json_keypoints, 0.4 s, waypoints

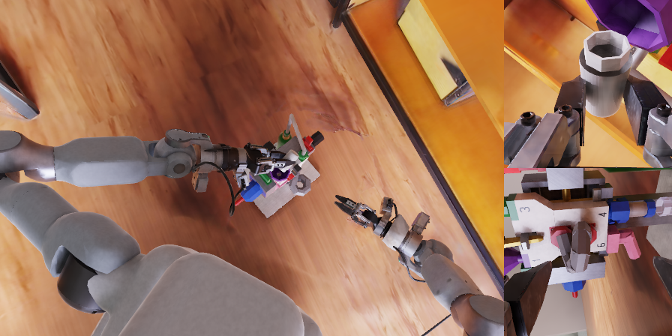R 385 -136 210, 10 98 -17, -2 -17 -99, 75. L 388 35 372, 49 -79 -38, 50 61 -62, 24. Camera 122 3 1427, 19 10 -98, 46 -89 0
{"right": {"points": [373.1, -253.1, 230.2, 386.3, -127.4, 256.1, 384.6, -143.6, 163.0]}, "left": {"points": [329.4, 129.1, 417.9, 398.9, 48.2, 358.6, 376.9, 21.3, 385.9]}}

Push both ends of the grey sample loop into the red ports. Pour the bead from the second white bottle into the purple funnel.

{"right": {"points": [373.5, -253.4, 230.0, 386.6, -127.6, 256.2, 384.9, -143.9, 162.5]}, "left": {"points": [329.3, 129.0, 417.9, 392.9, 40.9, 366.0, 382.9, 28.7, 378.3]}}
